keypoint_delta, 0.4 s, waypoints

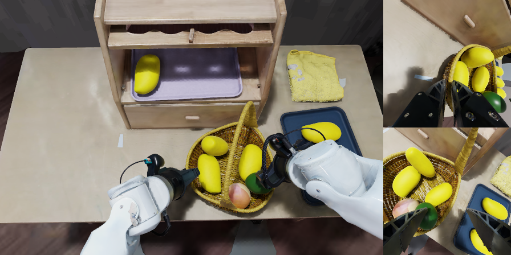R 219 731 228, -13 92 36, 79 -13 60, 80. L 1 792 210, 41 79 45, 79 -56 24, 11. Camera 870, 1 91 41, 100 -1 0

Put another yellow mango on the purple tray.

R455515521427454484452533451 L500500500492506497509494503
